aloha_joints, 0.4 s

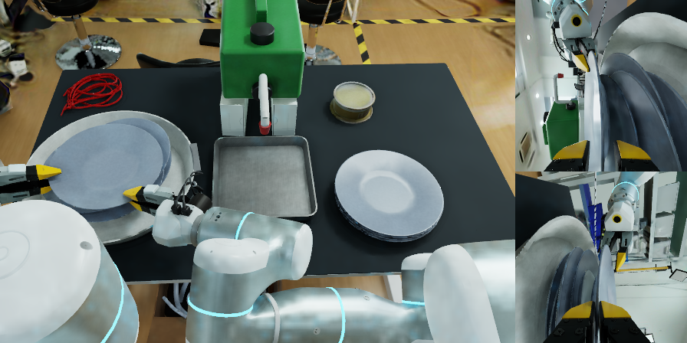R joints -8 64 -85 113 -19 127 -126, 598 287 100, 36 91 -20, 17 14 98, 3. L joints 87 102 45 94 4 22 135, 645 451 106, 40 -89 -23, -8 21 -97, 24. Camera 57 38 845, 63 -2 -78, -2 -100 1
[1.520, 1.775, 0.785, 1.642, 0.067, 0.380, 2.361, 0.17, -0.136, 1.125, -1.476, 1.964, -0.330, 2.215, -2.193, 0.02]

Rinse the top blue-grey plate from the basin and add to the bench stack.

[1.513, 1.775, 0.785, 1.641, 0.065, 0.378, 2.361, 0.21, -0.136, 1.125, -1.476, 1.964, -0.330, 2.215, -2.193, 0.00]
